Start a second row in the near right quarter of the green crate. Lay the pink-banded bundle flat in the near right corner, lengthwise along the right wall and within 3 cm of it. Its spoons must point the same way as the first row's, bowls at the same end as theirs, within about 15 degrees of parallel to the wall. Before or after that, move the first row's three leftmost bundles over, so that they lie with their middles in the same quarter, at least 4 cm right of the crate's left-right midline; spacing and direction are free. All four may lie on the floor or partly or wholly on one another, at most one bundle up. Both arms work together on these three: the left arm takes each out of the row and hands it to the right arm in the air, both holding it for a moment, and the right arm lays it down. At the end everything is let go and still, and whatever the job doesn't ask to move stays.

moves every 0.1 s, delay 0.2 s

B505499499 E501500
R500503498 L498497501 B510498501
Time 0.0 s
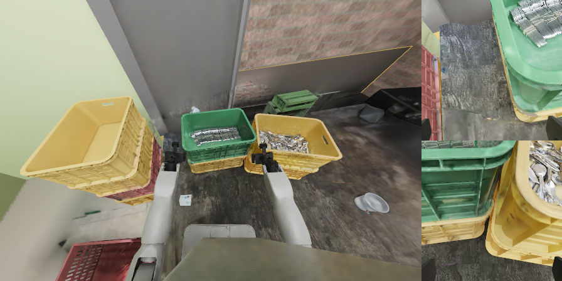C553 R588688360508565576599487501089e579653210 L440685361489563577599516500089e450653211 E500553

R500503498 L498496502 B515497502
R500503498 L498498501 B518496502
R500502498 L498498501 B519495503
L498498501 B520494503
L499499501 B520494503
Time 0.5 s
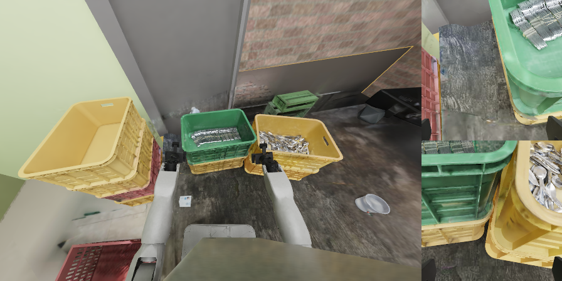C554 R588687356508565576599487502089e581651206 L440684357489563577599516501089e452651206 E500553

B520494503
B520494504
B519494504
B519494503
B519494503
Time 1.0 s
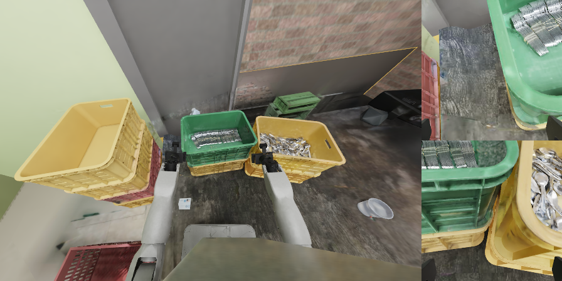C554 R588689359509565576599487500089e578653209 L440686361490563577599516500089e449653211 E500553

B520494503
B520494503
B520495503
B520495504
B520495504
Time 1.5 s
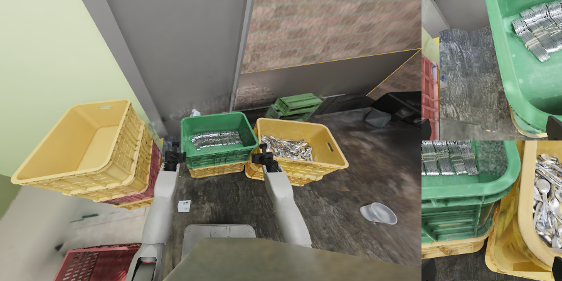C554 R588689358508565576599487500089e579653209 L440686360490563577599516500089e450653210 E500553

B519494503
B519494503
B519494503
B520494503
B520494504
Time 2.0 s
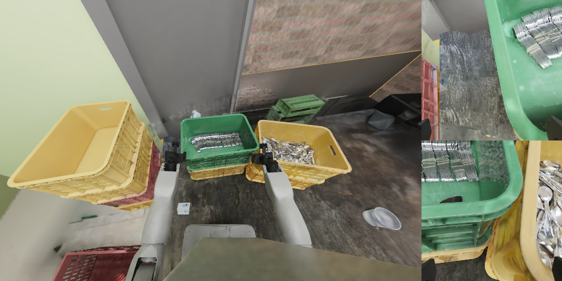C554 R589689359508565576599487501089e581653209 L441686360489563577599516500089e452653210 E500553

B520494503
B520494503
B520494503
B520494503
B519494504
